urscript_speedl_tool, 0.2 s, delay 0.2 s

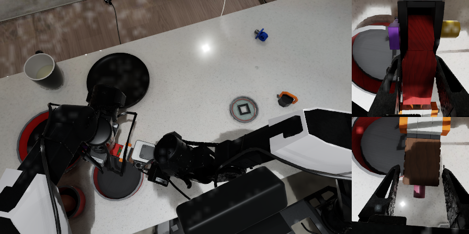R -75 621 94, -69 69 21, 30 1 96, 47. L -185 621 127, -20 98 5, 30 1 96, 34. Camera 718, 0 95 32, 100 0 0

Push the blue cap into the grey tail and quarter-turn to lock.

speedl(in_tool([-0.008, 0.008, -0.114, -0.05, -0.03, 0.04]), a=5) # right
rq_move(140) # right
speedl(in_tool([0.002, 0.000, -0.001, 0.00, 0.00, 0.00]), a=5) # left
rq_move(255) # left
